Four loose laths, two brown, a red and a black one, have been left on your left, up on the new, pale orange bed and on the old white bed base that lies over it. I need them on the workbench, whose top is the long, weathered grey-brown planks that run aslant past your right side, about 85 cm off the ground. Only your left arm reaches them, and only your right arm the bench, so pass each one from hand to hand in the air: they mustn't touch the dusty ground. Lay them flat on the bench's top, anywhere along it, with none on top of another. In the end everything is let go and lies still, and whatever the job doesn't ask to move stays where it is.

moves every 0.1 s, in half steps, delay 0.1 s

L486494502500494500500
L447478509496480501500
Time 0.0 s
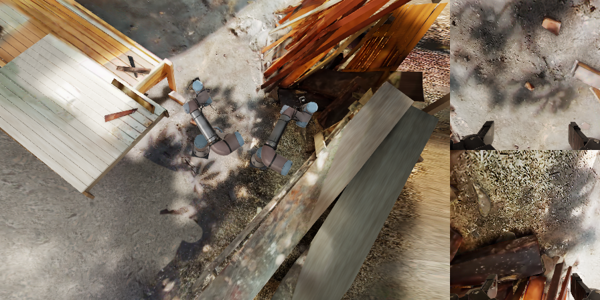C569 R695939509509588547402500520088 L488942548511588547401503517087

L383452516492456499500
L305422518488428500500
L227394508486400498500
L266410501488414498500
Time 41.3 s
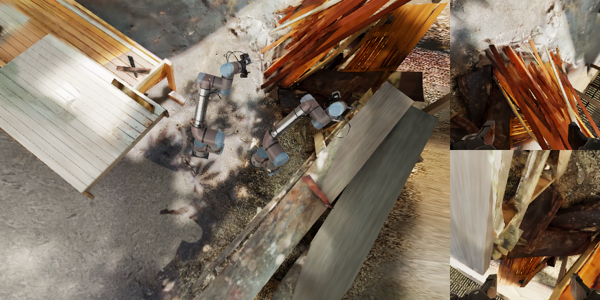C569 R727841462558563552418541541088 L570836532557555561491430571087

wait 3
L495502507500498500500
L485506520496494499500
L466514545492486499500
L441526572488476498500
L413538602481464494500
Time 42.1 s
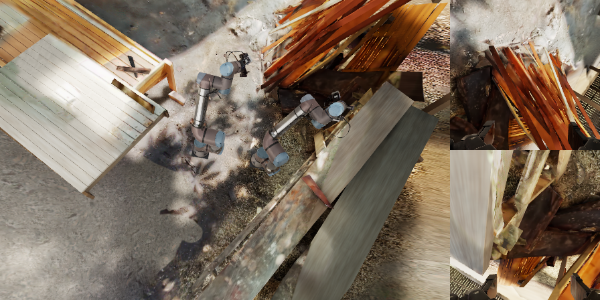C569 R727841463558563553418541541088 L568836534556555562489431571087

L382548627477454493500
L346558648472444490500
L310570663468436488500
L343556628474448489500
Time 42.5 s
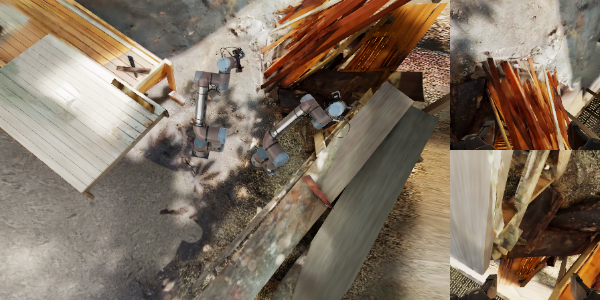C569 R727840462558563552418541541088 L555841548546559566475437574087

L313562630472442488500
L281568628470434484500
L319556599476446485500
L277566600473436481500
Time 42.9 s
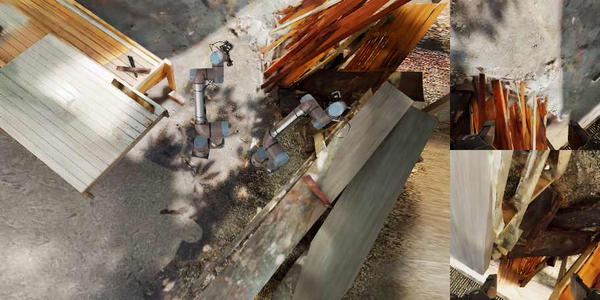C569 R727840462558563552418541541088 L533848564532565569454448572087

L238574591471426478500
L281562569477440481500
L238572559474430475500
L303554536481448480500
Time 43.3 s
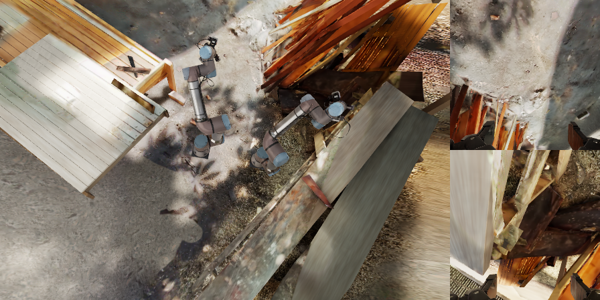C569 R727840462558563552418541541088 L506856576519571568432459561087

L257566524478436475500
L212576506476424471500
L260562500480436474500
L220572475480424470500
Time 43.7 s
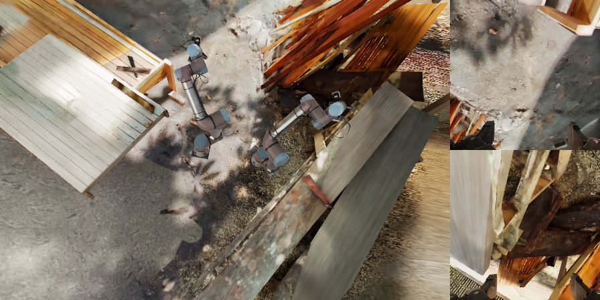C569 R727840462558563552418541541088 L477863579508575565415472544087

L293554473485444478500
L253564448484432472500
L220574416483422466500
L270560426488436471500
